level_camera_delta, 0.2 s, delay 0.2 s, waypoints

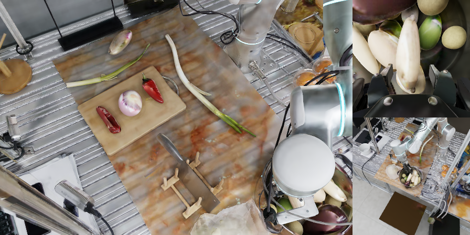R 365 873 218, 32 94 13, -91 34 -21, 62. Camera 990, 2 89 45, 100 -2 0

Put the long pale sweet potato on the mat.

R505511504501500501501
